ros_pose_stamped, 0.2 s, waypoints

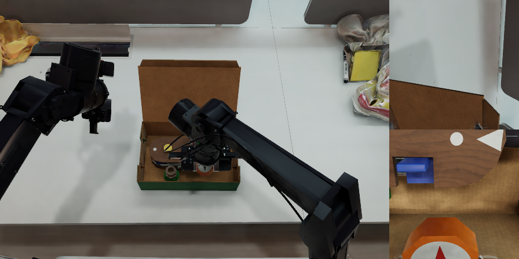R 277 -35 111, 0 0 -100, 1 -100 0, 42. L 398 183 268, 65 -7 -76, 75 -10 65, 43. Camera -2 -2 848, 46 -1 -89, 1 -100 1
right_pose: {position: {x: 0.2770, y: -0.0354, z: 0.1114}, orientation: {x: 1.000, y: 0.007, z: -0.001, w: 0.001}}
right_gripper: {position: 0.0418}
left_pose: {position: {x: 0.3977, y: 0.1833, z: 0.2679}, orientation: {x: 0.704, y: 0.619, z: 0.234, w: 0.259}}
left_gripper: {position: 0.0427}

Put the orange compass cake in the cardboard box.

right_gripper: {position: 0.0254}
left_pose: {position: {x: 0.4084, y: 0.1835, z: 0.2735}, orientation: {x: 0.681, y: 0.634, z: 0.251, w: 0.265}}
left_gripper: {position: 0.0422}
